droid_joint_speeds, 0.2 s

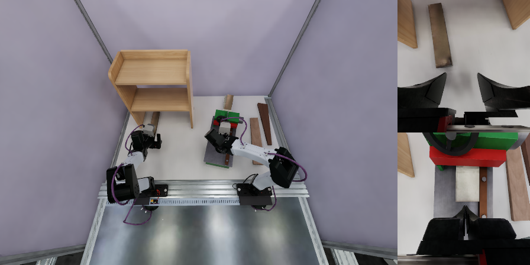R joints 51 84 54 -34 44 49, 274 -128 118, 75 -19 -63, -20 -98 6, 0. L joints 10 70 22 12 21 13, 315 310 61, 81 -21 -55, -23 -97 2, 79. Camera -180 11 964, 52 1 -85, -1 -100 -1

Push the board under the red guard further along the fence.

[0.00, -0.01, 0.00, -0.01, -0.01, 0.01, 1.00, 0.31, 0.30, 0.12, 0.24, 0.05, 0.05, 0.08]
